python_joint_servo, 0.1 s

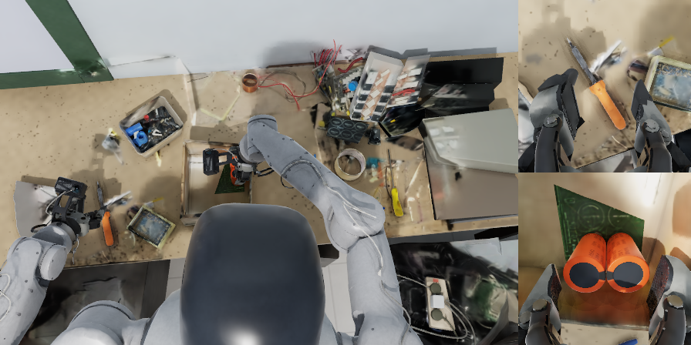R joints -14 -91 0 -44 -35 -48 51, 472 65 69, -4 30 -95, 99 14 0, 87. L joints 145 -38 -126 -121 32 -5 -29, 311 435 148, 66 -12 -74, -18 -98 0, 48. Camera 68 -15 1306, 31 1 -95, 7 -100 1
right.servo_j([-0.238, -1.590, 0.006, -0.763, -0.605, -0.835, 0.889])
right.gripper.move(0.087)
left.servo_j([2.525, -0.658, -2.194, -2.114, 0.559, -0.088, -0.514])
left.gripper.move(0.048)

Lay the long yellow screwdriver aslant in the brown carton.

right.servo_j([-0.211, -1.556, 0.025, -0.839, -0.543, -0.815, 0.963])
left.servo_j([2.505, -0.651, -2.158, -2.123, 0.534, -0.004, -0.551])
